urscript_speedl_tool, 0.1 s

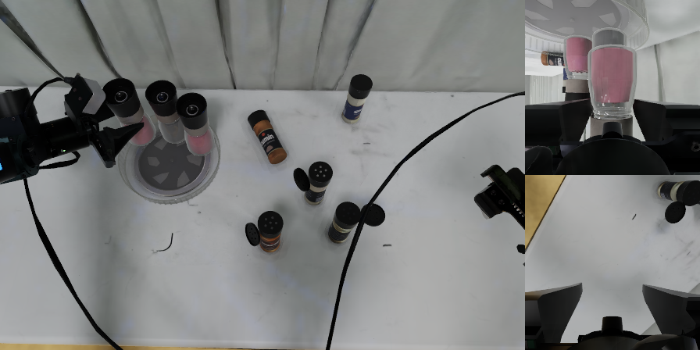R 296 470 142, 9 97 24, -58 -15 80, 69. L -240 603 409, 77 33 55, -58 1 81, 49. Camera 719, -1 90 44, 100 1 0

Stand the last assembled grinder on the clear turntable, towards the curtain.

speedl(in_tool([0.000, 0.000, 0.000, 0.00, 0.00, 0.00]), a=5) # right
rq_move(45) # right
speedl(in_tool([0.001, -0.002, -0.005, 0.00, 0.00, 0.00]), a=5) # left
rq_move(154) # left
